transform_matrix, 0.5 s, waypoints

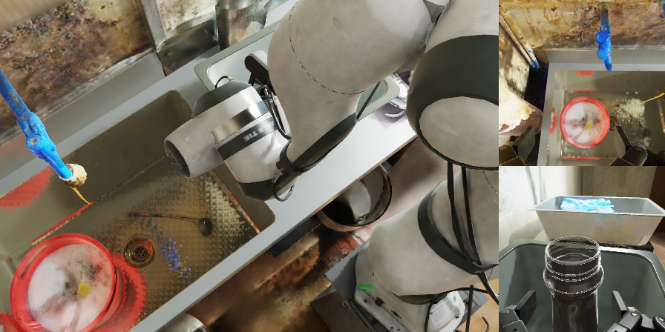R 383 -358 162, 9 -93 -37, -99 -10 0, 86. L 353 323 397, 50 1 -87, 1 -100 0, 89. Camera 83 25 947, 27 -21 -94, -60 -80 0
right matrix: 0.039 -0.995 0.093 0.383 -0.365 -0.101 -0.926 -0.358 0.930 0.002 -0.367 0.162; gripper: 0.086
left matrix: 0.865 0.009 0.501 0.353 0.006 -1.000 0.007 0.323 0.501 -0.003 -0.865 0.397; gripper: 0.089

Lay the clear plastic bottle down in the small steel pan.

right matrix: 0.038 -0.994 0.099 0.385 -0.366 -0.106 -0.924 -0.375 0.930 -0.001 -0.368 0.156
